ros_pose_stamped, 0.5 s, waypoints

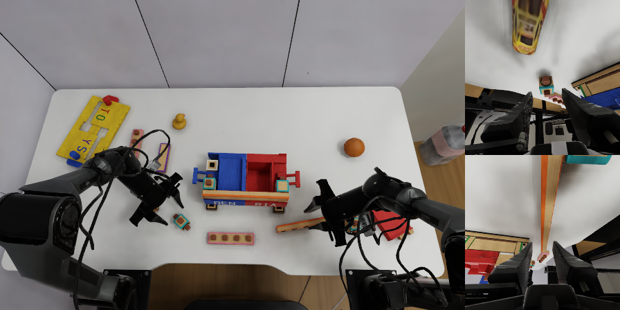R 171 -173 58, -8 49 -87, -99 -17 0, 40. L 191 203 58, -32 -38 -87, 76 -65 0, 55. Camera 12 8 854, 40 3 -92, 0 -100 -4
right_pose: {position: {x: 0.1706, y: -0.1731, z: 0.0585}, orientation: {x: -0.738, y: 0.625, z: 0.194, w: 0.165}}
right_gripper: {position: 0.0399}
left_pose: {position: {x: 0.1910, y: 0.2031, z: 0.0583}, orientation: {x: 0.879, y: 0.403, z: -0.233, w: 0.107}}
left_gripper: {position: 0.0551}

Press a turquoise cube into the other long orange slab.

right_pose: {position: {x: 0.1611, y: -0.1510, z: 0.0219}, orientation: {x: -0.741, y: 0.622, z: 0.196, w: 0.158}}
right_gripper: {position: 0.0400}
left_pose: {position: {x: 0.1774, y: 0.1877, z: 0.0219}, orientation: {x: 0.881, y: 0.398, z: -0.234, w: 0.106}}
left_gripper: {position: 0.0555}
